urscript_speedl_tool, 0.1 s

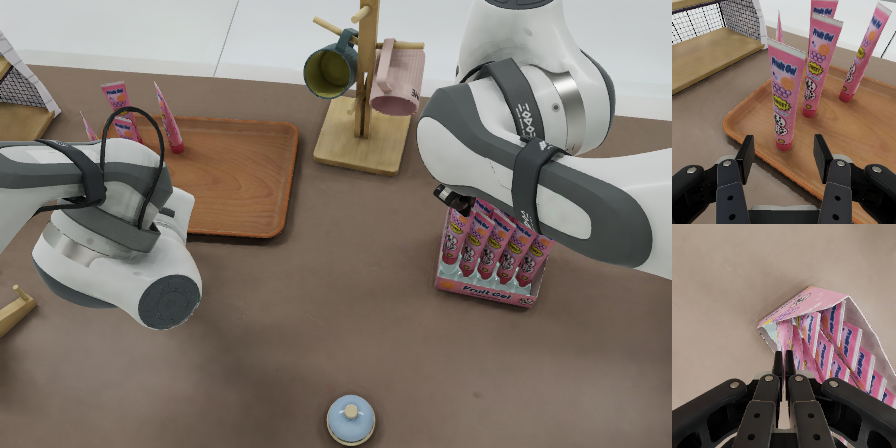R 175 679 503, 1 100 2, 74 -2 67, 5. L -331 759 568, -42 50 76, 87 -1 49, 57. Camera 851, -1 82 57, 100 1 0

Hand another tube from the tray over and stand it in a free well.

speedl(in_tool([0.000, 0.000, 0.000, 0.00, 0.00, 0.00]), a=5) # right
rq_move(254) # right
speedl(in_tool([-0.006, 0.000, 0.006, 0.00, 0.00, 0.00]), a=5) # left
rq_move(87) # left
